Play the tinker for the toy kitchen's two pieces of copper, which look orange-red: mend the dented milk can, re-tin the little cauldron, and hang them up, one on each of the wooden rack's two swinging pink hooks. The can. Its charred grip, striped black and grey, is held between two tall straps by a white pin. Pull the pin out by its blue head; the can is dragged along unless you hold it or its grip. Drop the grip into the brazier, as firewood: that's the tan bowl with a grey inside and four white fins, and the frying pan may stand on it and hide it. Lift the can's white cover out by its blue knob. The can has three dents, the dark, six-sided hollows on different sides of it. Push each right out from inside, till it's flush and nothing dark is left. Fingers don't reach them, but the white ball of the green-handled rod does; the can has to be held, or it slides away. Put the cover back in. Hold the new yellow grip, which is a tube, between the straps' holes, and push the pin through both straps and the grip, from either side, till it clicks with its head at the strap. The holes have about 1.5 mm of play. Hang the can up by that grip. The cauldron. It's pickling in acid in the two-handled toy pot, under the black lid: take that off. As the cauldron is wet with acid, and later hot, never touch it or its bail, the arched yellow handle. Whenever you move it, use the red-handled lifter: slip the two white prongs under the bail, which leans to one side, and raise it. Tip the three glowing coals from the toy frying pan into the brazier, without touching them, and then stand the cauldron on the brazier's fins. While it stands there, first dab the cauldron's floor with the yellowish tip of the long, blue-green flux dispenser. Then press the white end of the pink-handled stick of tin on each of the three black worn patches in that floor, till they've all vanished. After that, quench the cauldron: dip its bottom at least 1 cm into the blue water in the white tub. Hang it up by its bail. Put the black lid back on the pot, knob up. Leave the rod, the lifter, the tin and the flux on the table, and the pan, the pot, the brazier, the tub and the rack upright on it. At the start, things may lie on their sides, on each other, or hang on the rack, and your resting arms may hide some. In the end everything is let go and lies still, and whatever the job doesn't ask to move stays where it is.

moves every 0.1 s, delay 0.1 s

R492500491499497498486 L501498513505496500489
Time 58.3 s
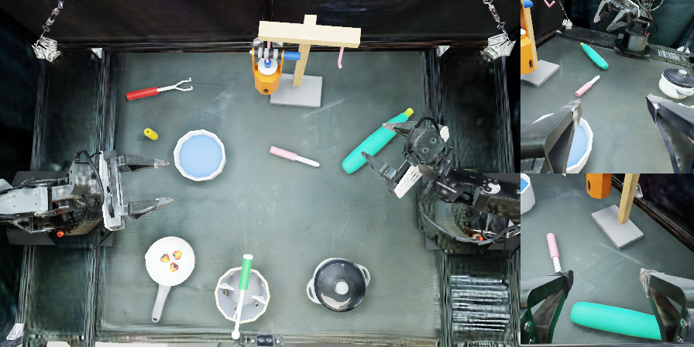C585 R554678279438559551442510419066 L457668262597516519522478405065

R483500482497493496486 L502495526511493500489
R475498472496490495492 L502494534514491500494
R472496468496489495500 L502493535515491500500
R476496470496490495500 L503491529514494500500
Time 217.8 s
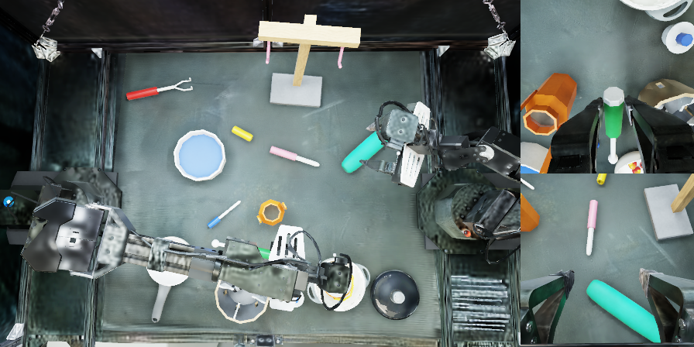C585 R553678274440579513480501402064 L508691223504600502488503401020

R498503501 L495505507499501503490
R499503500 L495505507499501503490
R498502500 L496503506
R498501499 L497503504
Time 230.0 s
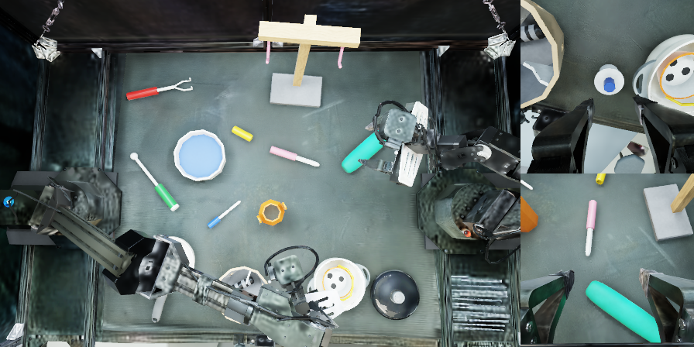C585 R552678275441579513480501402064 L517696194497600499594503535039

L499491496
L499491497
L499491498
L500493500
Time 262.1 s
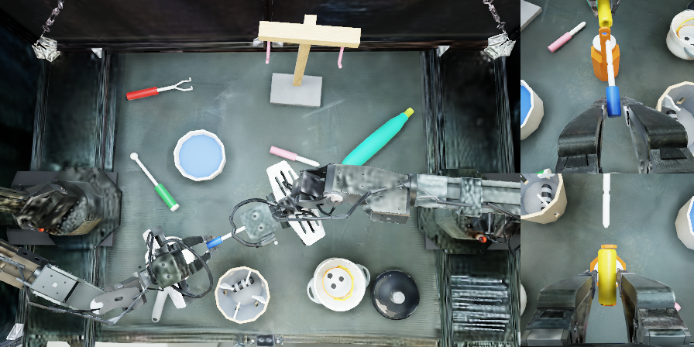C585 R509677241465591479551500414017 L475679232571560537546500411013

R499507501501500497490 L504502505
R499507501501501496490 L505500504
R499507501501501496490 L505500503
R499506502 L503499502
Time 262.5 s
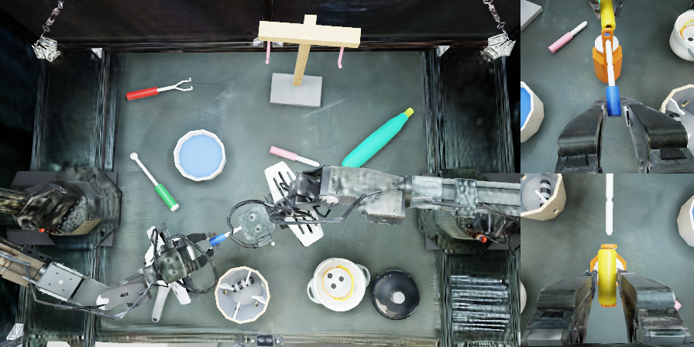C585 R509678241467592480551500414017 L477680234571560537547500412013

R499505502
R498505502
R498505502
R499504501
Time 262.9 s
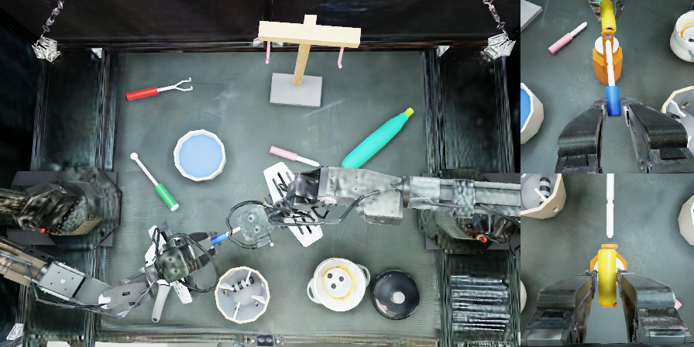C585 R509678241468593480552499414017 L477680234571560537547500412013

R499503502
R499501502
hold
hold
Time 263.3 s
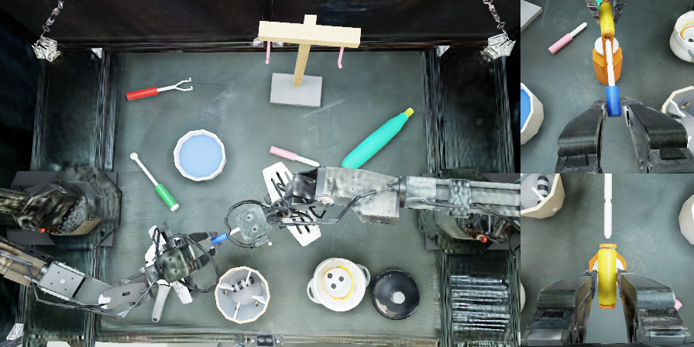C585 R509679241469593480551499414017 L477680234571560537547500412013

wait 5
L501500500
L502499499499500501490
hold
hold
L500502500
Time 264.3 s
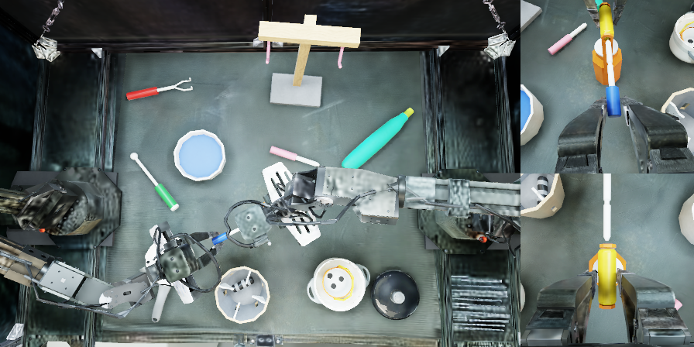C585 R509679241469593480551499414017 L478679234571560537547500412013

hold
L500502499
L501501500
L503501500
L503501501
L503501502
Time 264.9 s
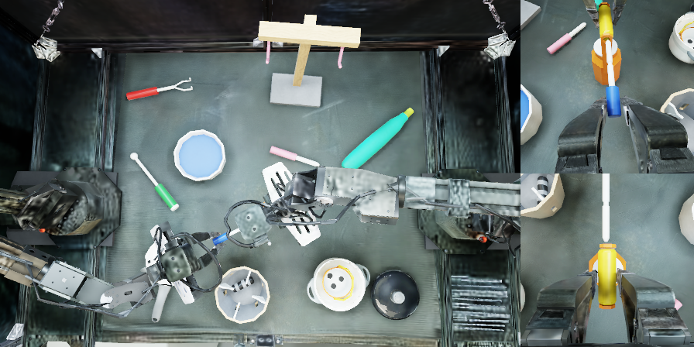C585 R509679241469593480551499414017 L478679234570561537547499412013

L503501502
L503501502
L504500502
L505500502
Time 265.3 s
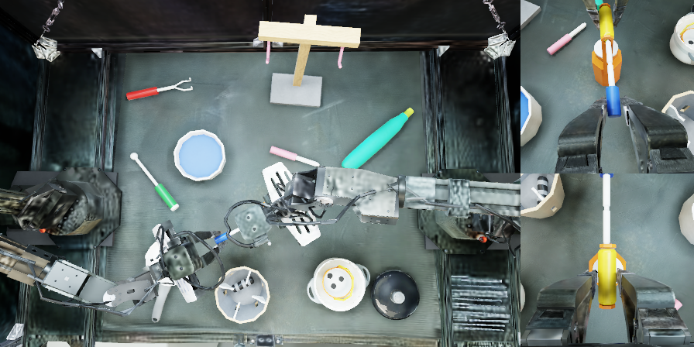C585 R509679241469593480551499414017 L479680234570561537547499412013

L505500502
L506500502
L506500502
L504500501
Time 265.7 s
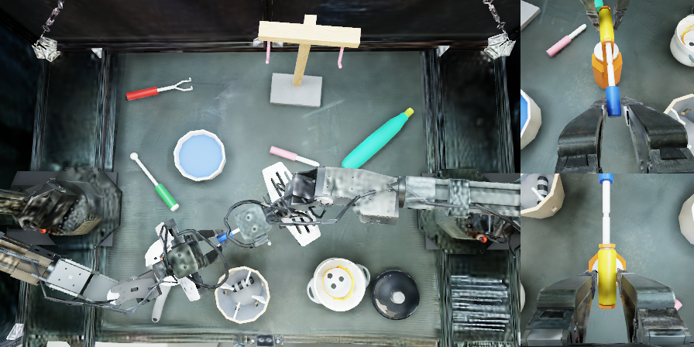C585 R509679241469593480551499414017 L481680235570561537547499412013

L502500501
hold
hold
L506500502
L510500505
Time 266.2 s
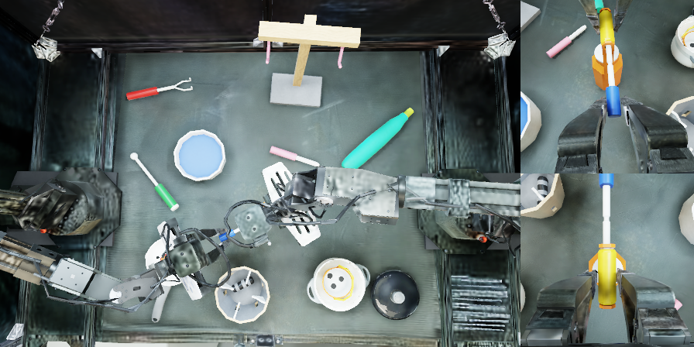C585 R509679241469593480551499414017 L482680235570561537547499412013

L513499507
L514499507
L514499506
L513500507
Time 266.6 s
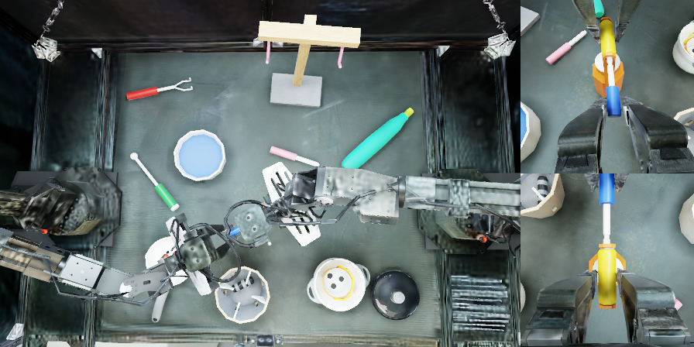C585 R509679241469593480551499414017 L486680238570561537547500412013

L511500506
L509499504
L507499504
L507499503
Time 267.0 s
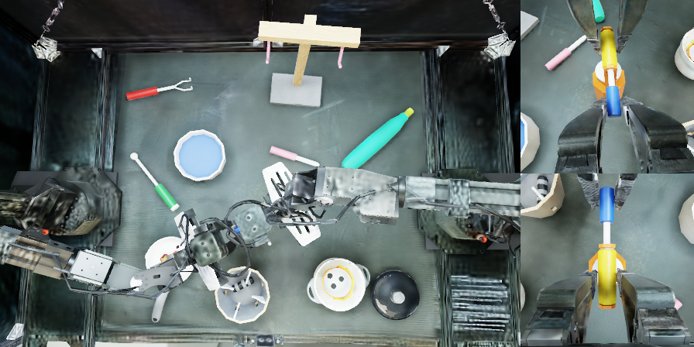C585 R509679241469593481551499414017 L490680240570561537547500412013

L507500503
L507499503
L507499503
L507499503
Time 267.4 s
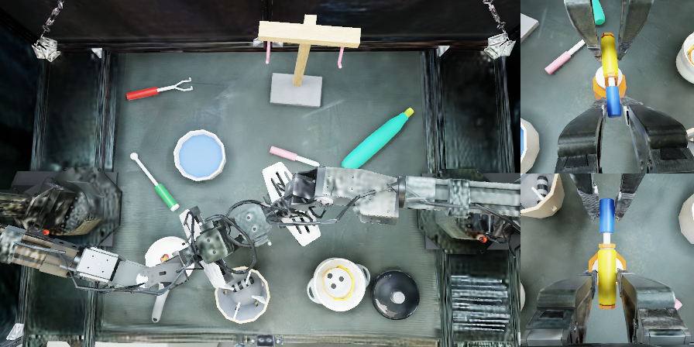C585 R509679241469593481551499414017 L492680241570561537547500412013

L507499502
L507500502
L507499503
L507499501
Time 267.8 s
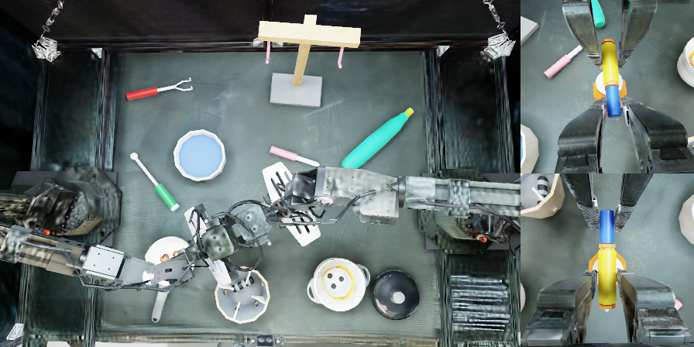C585 R509679241469593480551499414017 L494680242570561537547500412013

L504499501
L504499501
L503499501
L504499501
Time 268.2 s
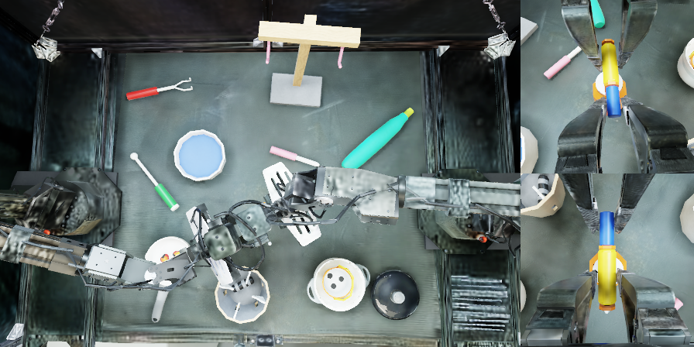C585 R509679241470593480551499414017 L495680242570561537547500412013

L503499501
L503499502
L503499501
L504498501
L503499501
L503498501
L503499502
L503498501
L503499502
L503498501
L503498502
R499499500500500501535 L503499502
R499500500500500501535 L503499501
R500500501500501500527 L502499501
R501500499500500500508
hold
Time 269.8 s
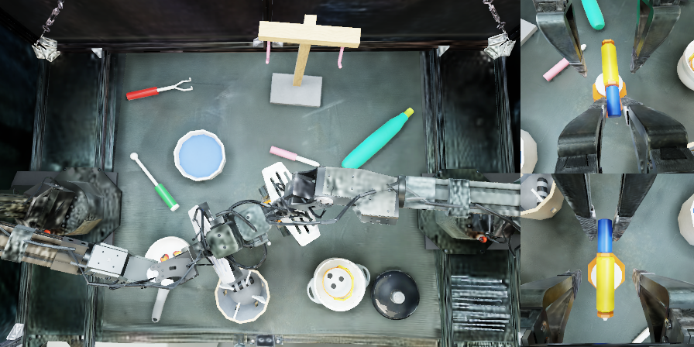C585 R508679241469593480551499414050 L496680243570561537547499412013

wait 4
R506487503
R512473505
R511474505
R512476517501500500500
